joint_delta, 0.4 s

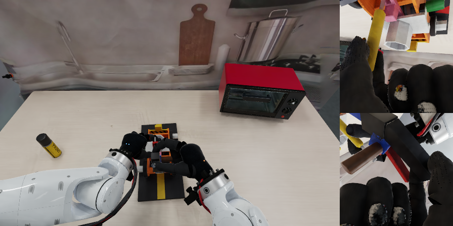R joints -118 -90 77 -123 -49 -18 11, 335 34 273, -5 100 2, -100 -5 -2, 16, tips 0 -141 190, 5 -167 184, -4 -127 90, 6 -125 86, 10 -127 69. L joints 34 -41 12 -110 0 37 38, 432 34 154, 10 -71 -70, 100 7 6, 10, tips -15 149 186, -15 161 176, -11 134 94, -1 132 79, 10 126 67. Camera 93 -15 699, 68 1 -73, 0 -100 -2

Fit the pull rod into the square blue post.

R500500500500500500500484t500500500i500500500m500500500l500500500 L429521539568574284424490t500500500i500500500m500500500
